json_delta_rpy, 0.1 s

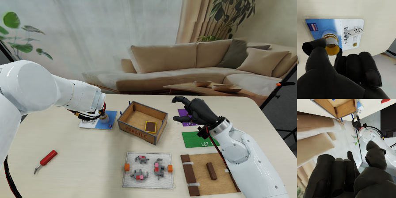R 448 -118 284, 8 97 -25, -90 -4 -43, 54, tips -20 -119 200, -16 -184 196, -20 -127 109, -5 -129 101, 11 -125 93. L 597 279 92, -11 -13 -99, 74 65 -17, 34, tips -27 112 192, -28 157 186, -33 122 110, -15 126 104, -3 128 97. Camera 82 -11 704, 72 1 -70, 0 -100 -1

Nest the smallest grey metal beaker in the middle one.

{"right": {"grip": 0.59}, "left": {"position": {"x": -0.1, "y": -0.3, "z": -1.3}, "grip": 0.20}}
